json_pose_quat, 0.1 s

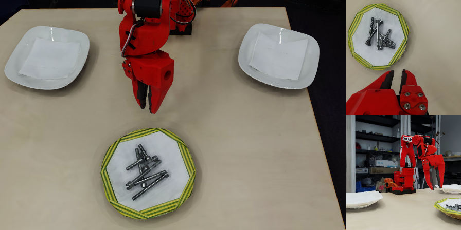R 224 -38 62, 37 -5 -93, -62 -75 -21, 12. Camera 460 10 457, -47 0 -88, 0 100 0
{"arm": {"position": [0.224, -0.038, 0.062], "rotation": [0.045, -0.918, 0.349, -0.185], "gripper": 0.012}}

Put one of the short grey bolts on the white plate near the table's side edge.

{"arm": {"position": [0.248, -0.043, 0.061], "rotation": [0.052, -0.894, 0.410, -0.171]}}
